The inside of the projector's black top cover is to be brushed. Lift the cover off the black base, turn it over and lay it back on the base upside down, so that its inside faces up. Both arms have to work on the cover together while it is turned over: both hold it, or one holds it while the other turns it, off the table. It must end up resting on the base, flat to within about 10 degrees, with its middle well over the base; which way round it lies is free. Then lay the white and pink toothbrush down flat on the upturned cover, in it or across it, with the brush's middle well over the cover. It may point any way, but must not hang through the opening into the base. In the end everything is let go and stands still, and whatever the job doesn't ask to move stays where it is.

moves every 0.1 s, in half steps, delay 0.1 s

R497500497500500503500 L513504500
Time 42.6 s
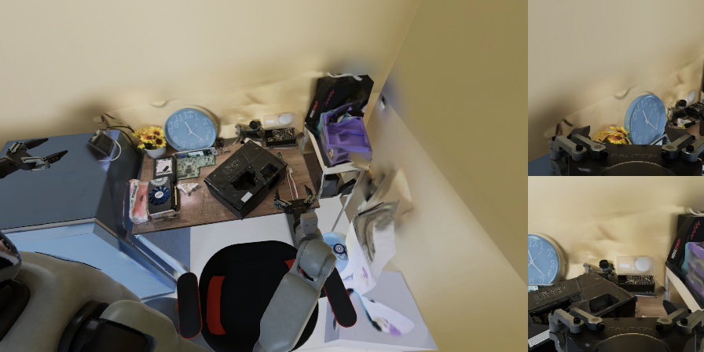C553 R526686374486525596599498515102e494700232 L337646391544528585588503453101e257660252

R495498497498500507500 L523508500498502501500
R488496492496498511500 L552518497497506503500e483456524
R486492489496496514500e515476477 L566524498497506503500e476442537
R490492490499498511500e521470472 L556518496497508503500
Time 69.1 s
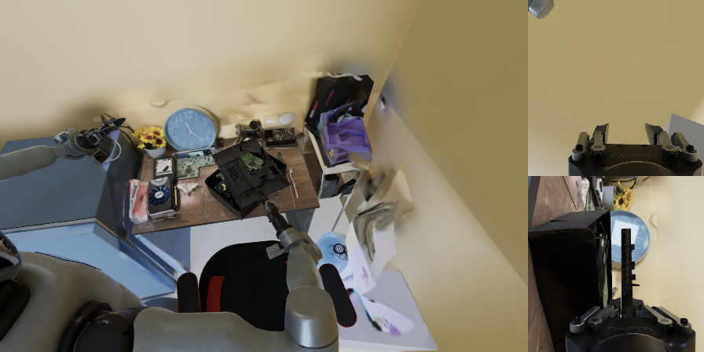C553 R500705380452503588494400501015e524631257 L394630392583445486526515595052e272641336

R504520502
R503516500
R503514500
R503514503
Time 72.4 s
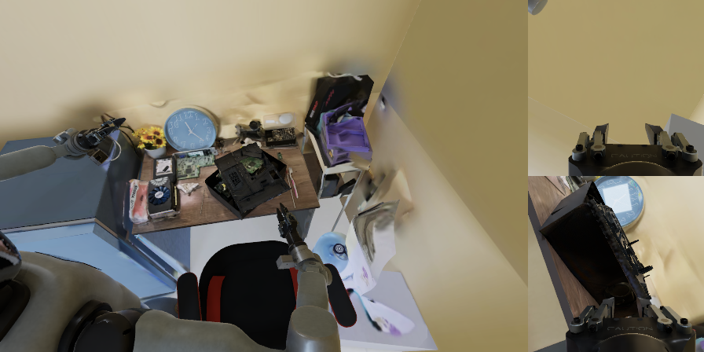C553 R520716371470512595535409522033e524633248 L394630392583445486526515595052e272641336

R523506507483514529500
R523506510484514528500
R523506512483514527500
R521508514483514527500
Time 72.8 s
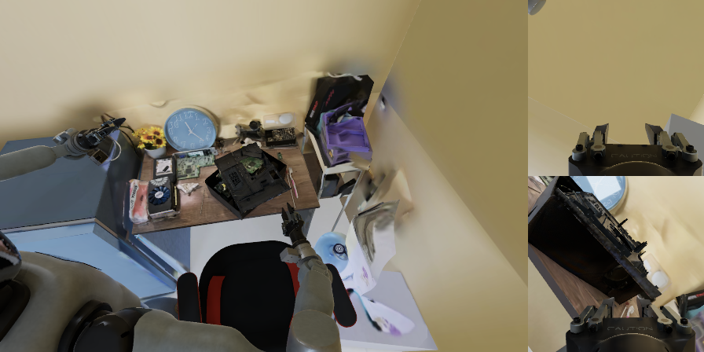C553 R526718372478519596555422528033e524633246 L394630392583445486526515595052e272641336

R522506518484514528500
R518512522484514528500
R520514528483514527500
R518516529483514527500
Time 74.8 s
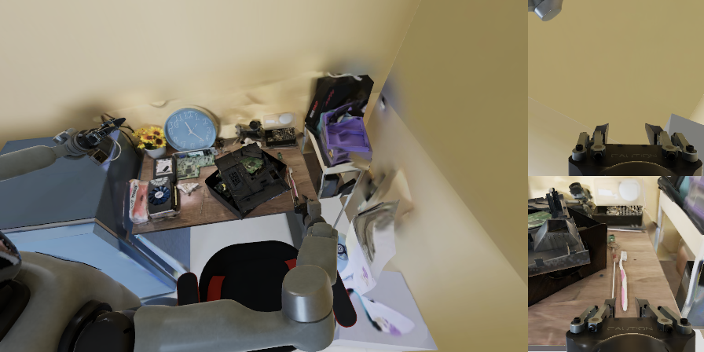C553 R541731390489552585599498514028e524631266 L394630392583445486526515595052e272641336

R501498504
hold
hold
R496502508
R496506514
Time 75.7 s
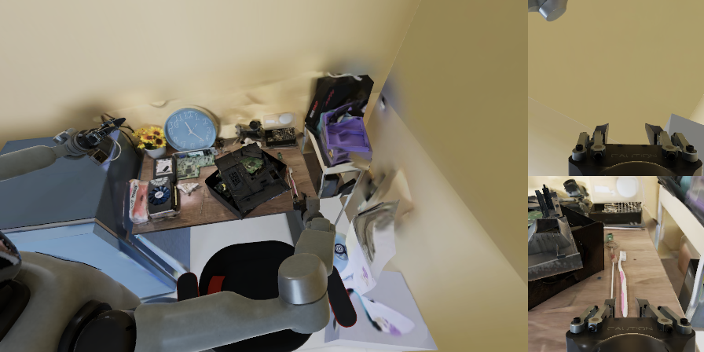C553 R540734397489553584599499513028e522632274 L394630392583445486526515595052e272641336

R495524538
R499522534
R499518527
R498514523
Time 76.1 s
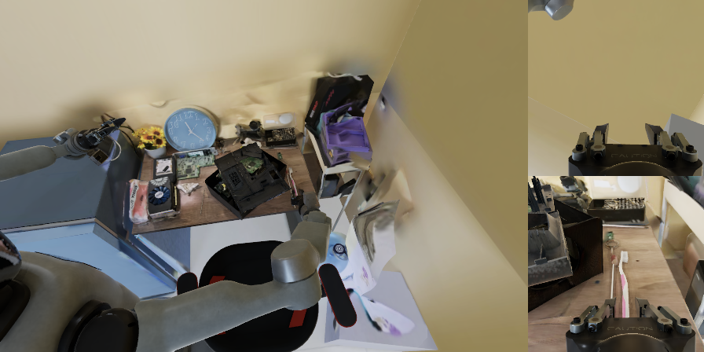C553 R538739404489553584599499514028e520636283 L394630392583445486526515595052e272641336

R500508516
R500506510
R499502506503500500473
R500502503500500500473
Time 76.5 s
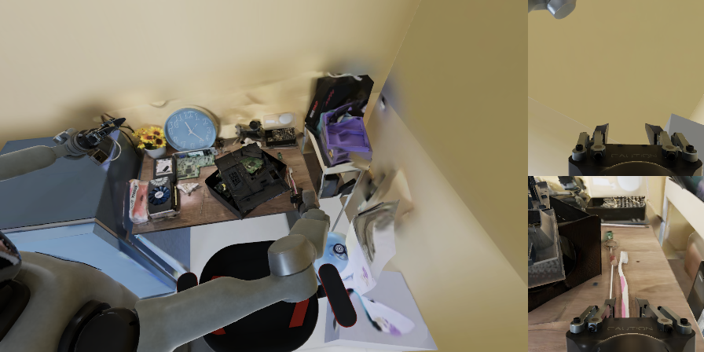C553 R538740407489553584599499514022e519638286 L394630392583445486526515595052e272641336

R500500500500500500484
R500500500500500500492
R500500500500500500492
R500500500500500500492
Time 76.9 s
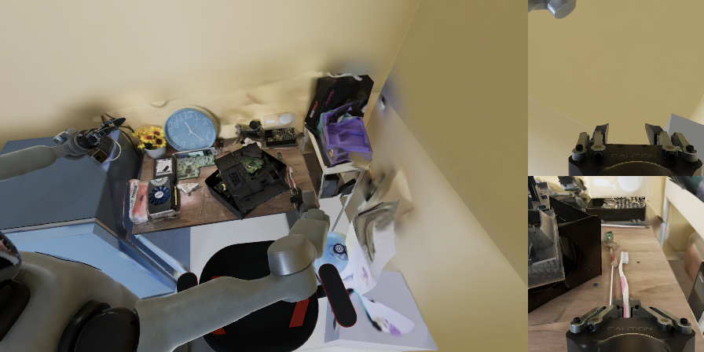C553 R538740407489553584599499514008e519638286 L394630392583445486526515595052e272641336

R505492496
R509484495
R517462492
R520444489
R522414492
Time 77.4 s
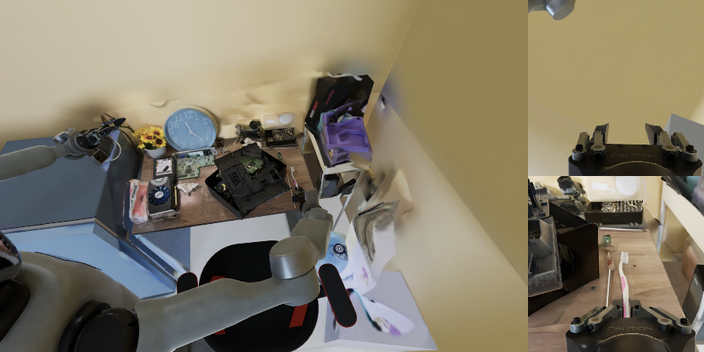C553 R540737406489553584599499514008e519636284 L394630392583445486526515595052e272641336

R517400496
R510384502503496500492
R504382505502492499492
R504392505500490497493
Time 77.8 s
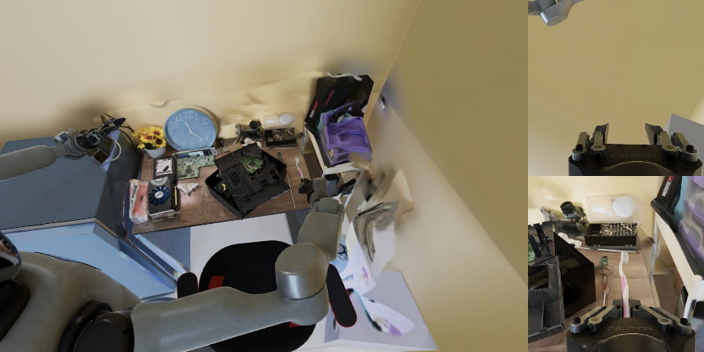C553 R544715405487554584599498516008e522627275 L394630392583445486526515595052e272641336

R503404503500488497493
R506432501500490497492
R508454501500494497492
R504482499
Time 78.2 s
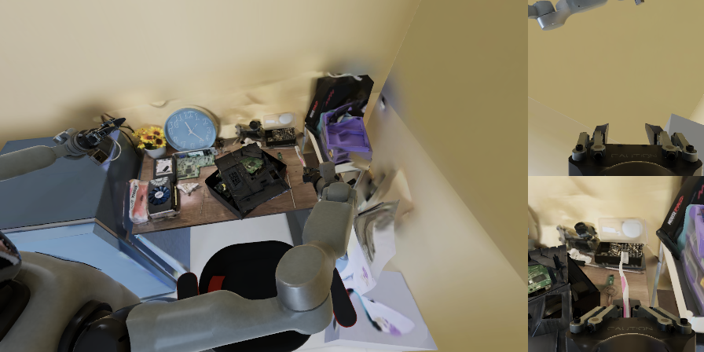C553 R544699405482554582597497523008e522621272 L394630392583445486526515595052e272641336

R501492502
hold
hold
R489502496
R477502493
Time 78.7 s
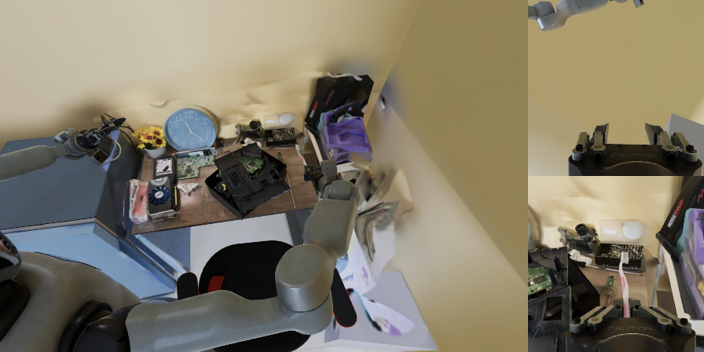C553 R544697405482554582597496524008e522621271 L394630392583445486526515595052e272641336

R449502487500496500493
R429500483500492500493
R440500487498494501493
R443500487498496501493
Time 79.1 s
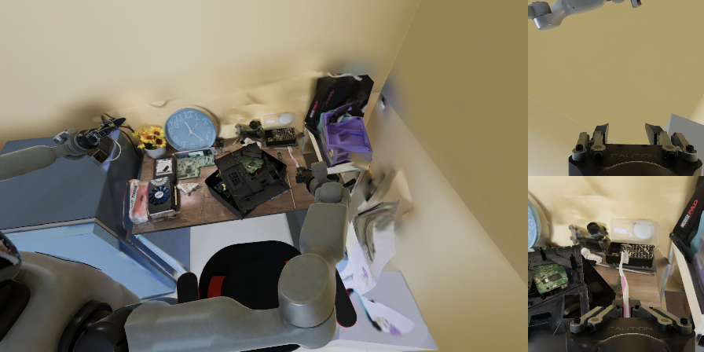C553 R535697403480555581596495527008e522620266 L394630392583445486526515595052e272641336

R433500484500494500493
R421500482500492500493
R447500489
R447500489500496500493
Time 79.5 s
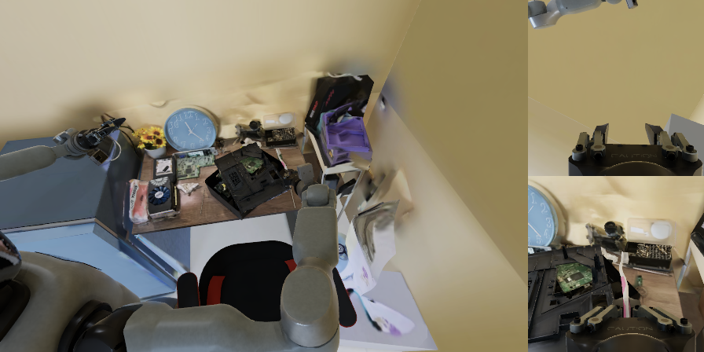C553 R523697400478555580595495530008e523620260 L394630392583445486526515595052e272641336

R438502483499496498493
R420500480500492500493
R446498487
R449502487498496501492
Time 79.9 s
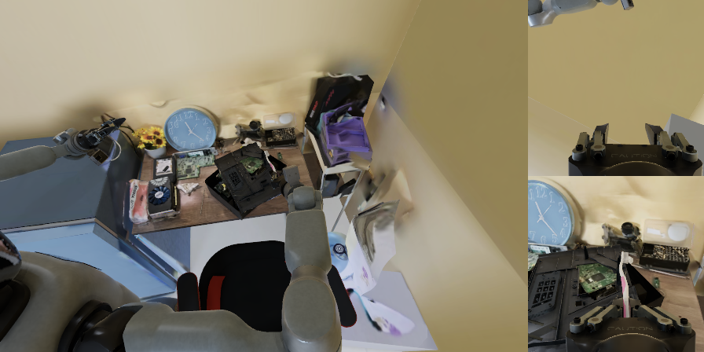C553 R512697397476555580594494533008e523621256 L394630392583445486526515595052e272641336

R438502483499496498493
R422500480500492500493
R447500486
R450506486
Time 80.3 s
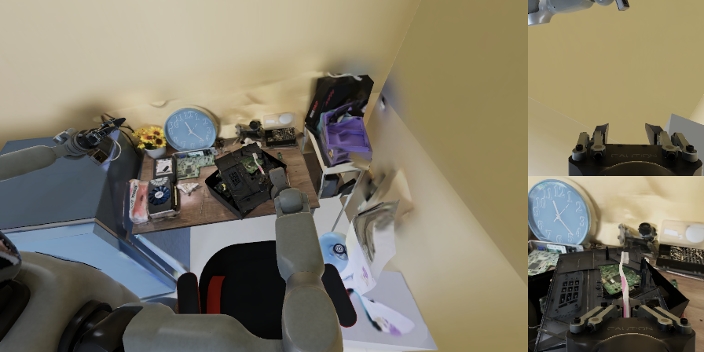C553 R501698394473556579593494536008e523621253 L394630392583445486526515595052e272641336

R441514481499496498492
R432516480497494500493
R444524481
R443538477500496500493
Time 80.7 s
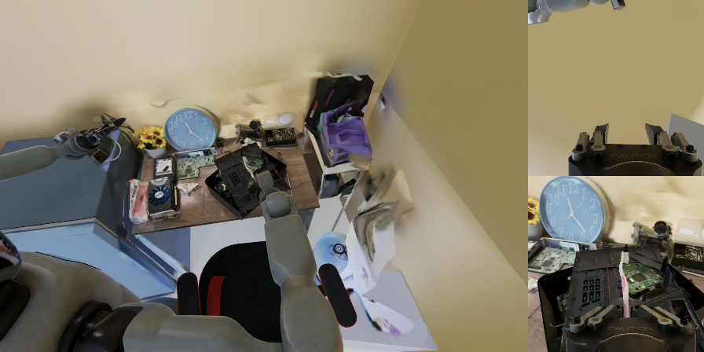C553 R491700392473556578593493537008e523622252 L394630392583445486526515595052e272641336

R454548478
R471546483
R485536491
R491530495
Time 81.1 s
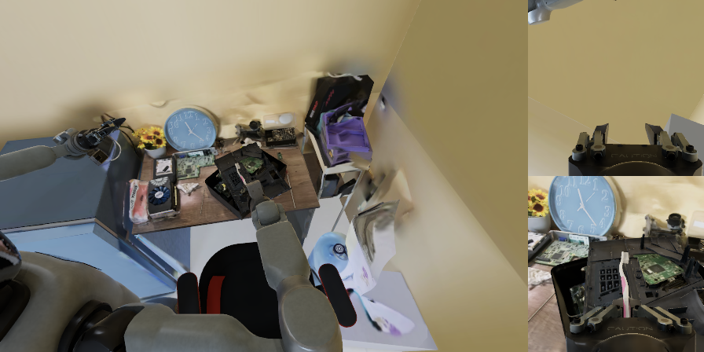C553 R483708388471556578592493539008e524623254 L394630392583445486526515595052e272641336

R496520498
R502514499
R503506500500500500515
R503502500500502500515
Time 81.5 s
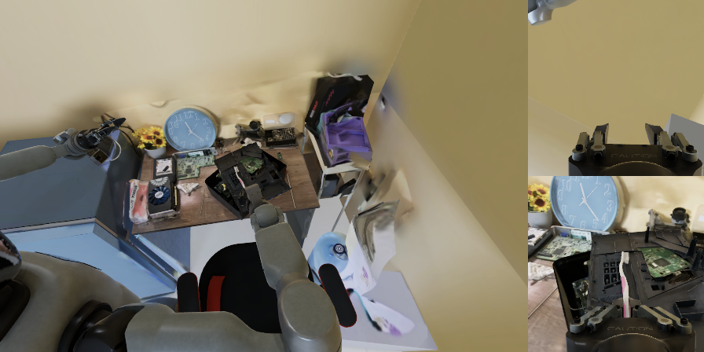C553 R482711388471556577592494539009e524623256 L394630392583445486526515595052e272641336

R500502500500500500512
hold
hold
hold
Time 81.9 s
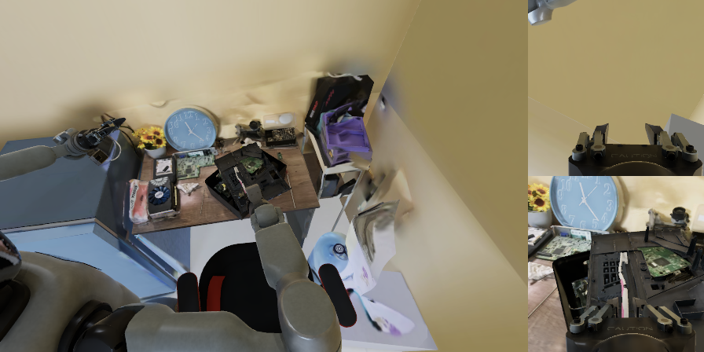C553 R482712388471556577592494539022e524623256 L394630392583445486526515595052e272641336

hold
R503494497
R505488493
R507474484
R507464477
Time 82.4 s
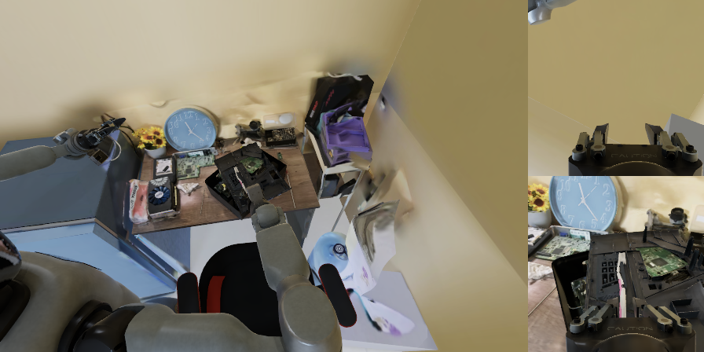C553 R484710387471557577592493539022e524624253 L394630392583445486526515595052e272641336

R512450470501500502505
R515442462501500502505
R518442462501502502508
R518440468504500502505
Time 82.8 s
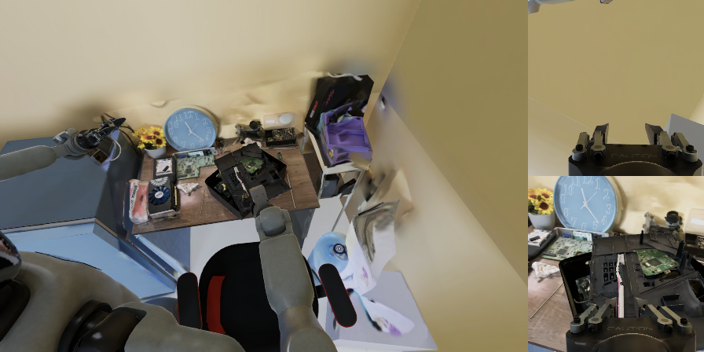C553 R487702379472558576592494539026e523632239 L394630392583445486526515595052e272641336

R511452478504500502505
R508468488
R501482494
R499492498
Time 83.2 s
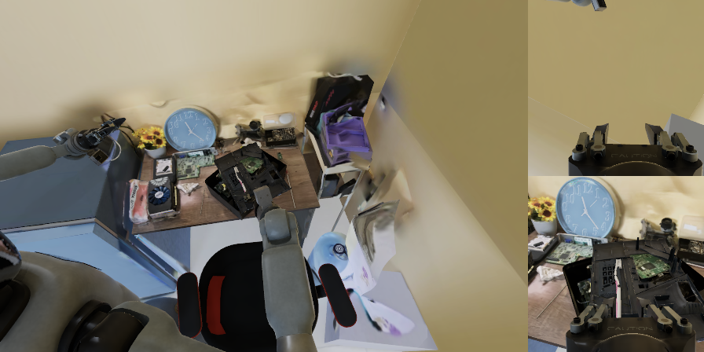C553 R490695375471557577592494538032e521642229 L394630392583445486526515595052e272641336

R497496500
R497496500
R497496500
R497496500
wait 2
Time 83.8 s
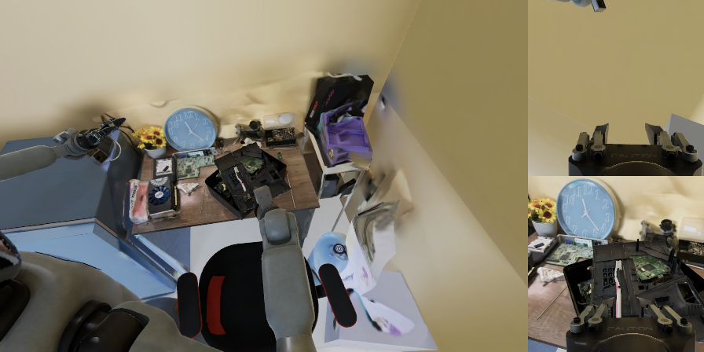C553 R490694375471556577592494538032e521643229 L394630392583445486526515595052e272641336

hold
hold
hold
hold
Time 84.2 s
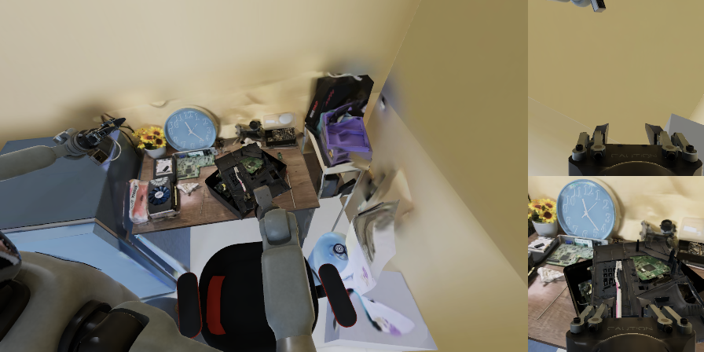C553 R490694375471556577592494539032e521643229 L394630392583445486526515595052e272641336

hold
hold
hold
hold
